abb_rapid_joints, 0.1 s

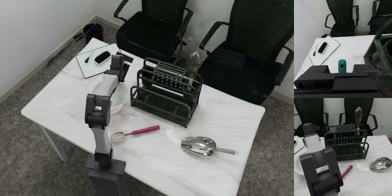R joints 3 97 76 -19 -1 17, 458 42 151, 76 7 -65, -12 -96 -25, 19. Camera -473 -314 1302, 58 12 -81, 21 -98 0
MoveAbsJ [3.1,96.9,75.8,-19.3,-1.4,17.4], vmax, fine, tool0;
g_MoveTo 18.9;

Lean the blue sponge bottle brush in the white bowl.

MoveAbsJ [3.1,95.4,73.3,-13.9,-0.8,16.8], vmax, fine, tool0;
g_MoveTo 0.0;
